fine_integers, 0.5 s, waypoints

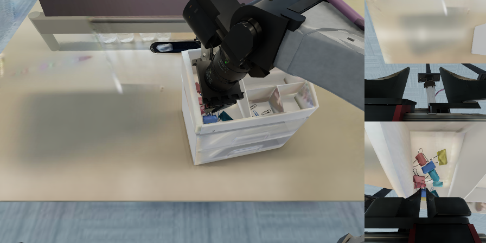R 318 -70 177, 38 13 -92, 20 -98 -6, 12. L 269 352 312, 47 -1 -88, -1 -100 1, 87. Camera 53 -4 550, 52 -1 -85, -1 -100 0
31750,-6969,17720,-29712,-2853,-6026,1248,26933,35226,31219,30370,-66,7608,8700

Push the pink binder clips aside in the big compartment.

34206,-5973,17712,-29333,-2867,-6165,908,26939,35221,31234,30365,-69,7621,8700
